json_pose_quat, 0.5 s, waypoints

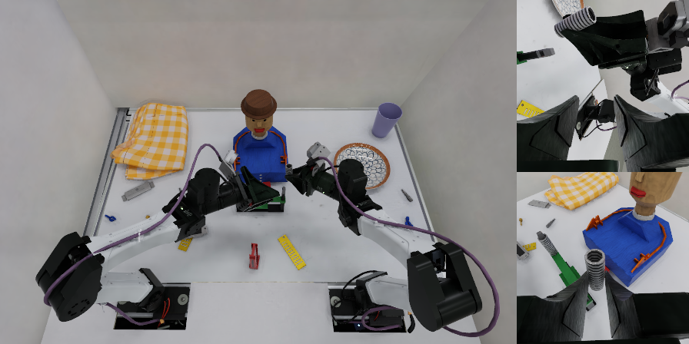R 321 -92 184, 58 80 -15, 80 -59 -6, 20. L 234 -32 220, 46 -86 -22, -18 -34 93, 47. Camera -139 -17 935, 53 2 -85, 1 -100 -2
{"right": {"position": [0.321, -0.092, 0.184], "rotation": [0.314, -0.683, -0.326, -0.573], "gripper": 0.020}, "left": {"position": [0.234, -0.032, 0.220], "rotation": [0.572, 0.778, 0.068, 0.248], "gripper": 0.047}}

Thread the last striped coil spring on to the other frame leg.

{"right": {"position": [0.293, -0.080, 0.194], "rotation": [0.344, -0.617, -0.351, -0.614], "gripper": 0.000}, "left": {"position": [0.235, -0.032, 0.221], "rotation": [0.573, 0.778, 0.068, 0.249], "gripper": 0.048}}
